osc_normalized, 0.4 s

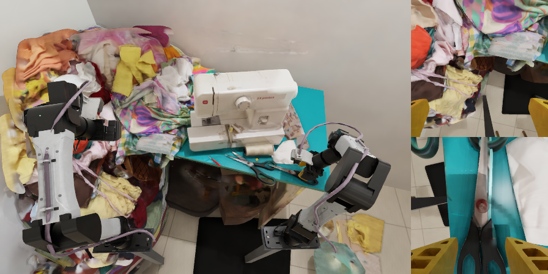R 252 -401 50, 8 33 -94, 96 -29 -2, 43. L 275 351 303, 48 0 -88, 0 -100 0, 94. Camera -140 27 888, 56 -2 -83, -2 -100 2

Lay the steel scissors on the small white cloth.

[0.018, 0.035, -0.109, -0.002, -0.002, -0.008, 0.09, 0.000, 0.000, 0.000, 0.000, 0.000, 0.000, -1.00]
